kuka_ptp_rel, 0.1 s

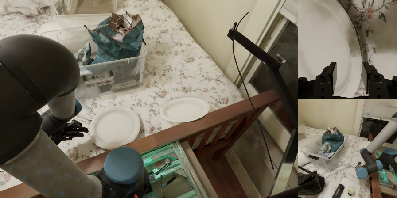R joints -152 -75 137 -132 -126 214, 282 137 88, 2 -66 -75, 0 75 -66, 31. Camera -200 -1 881, 55 -22 -80, -37 -93 0

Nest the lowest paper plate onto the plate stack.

GRIP(30.6)
